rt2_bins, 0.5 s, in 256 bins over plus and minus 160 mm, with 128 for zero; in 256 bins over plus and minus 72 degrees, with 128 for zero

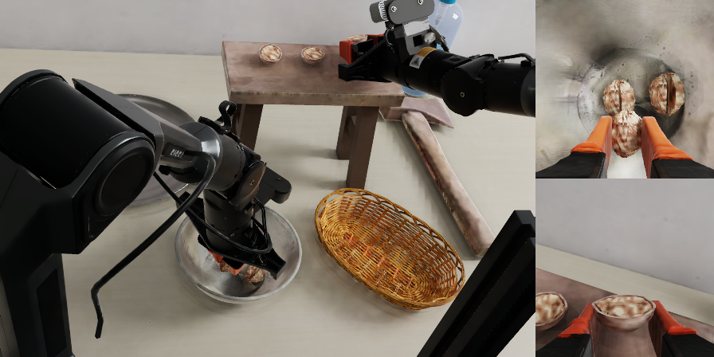R 471 -82 224, 85 39 -34, 43 -90 5, 36. L 220 105 41, 17 -12 -98, -68 -73 -3, 21. Camera -263 201 704, 68 -18 -71, -11 -98 14

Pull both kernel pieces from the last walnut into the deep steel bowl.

0 128 128 119 128 128 128 181 128 128 121 128 128 128 220
